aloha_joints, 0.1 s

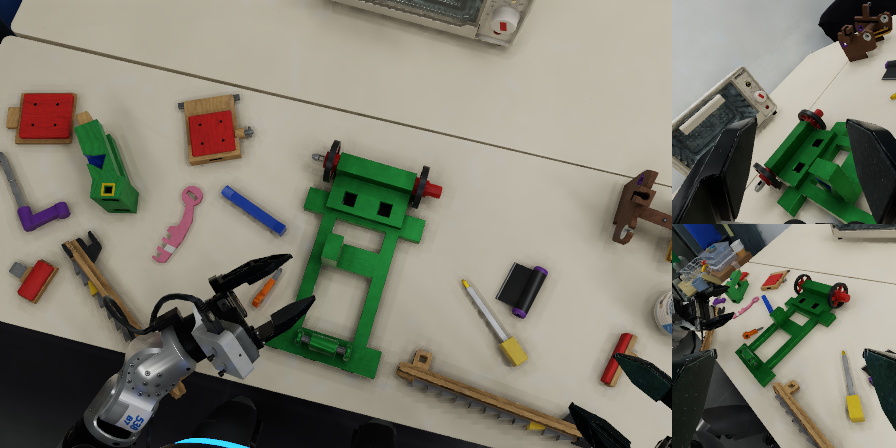R joints 22 -78 -54 9 70 49 84, 205 -272 218, 52 82 -26, 67 -57 -47, 81. L joints 2 28 -9 -43 9 3 -24, 247 30 136, 68 -74 5, -58 -57 -59, 52. Camera 143 -40 808, 25 6 -97, 23 -97 0
[0.043, 0.488, -0.164, -0.746, 0.149, 0.048, -0.418, 0.64, 0.380, -1.362, -0.942, 0.154, 1.213, 0.857, 1.461, 0.99]

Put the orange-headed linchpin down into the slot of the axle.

[0.170, 0.428, -0.164, -0.833, 0.113, 0.159, -0.374, 0.65, 0.429, -1.378, -0.952, 0.167, 1.258, 0.823, 1.452, 1.00]
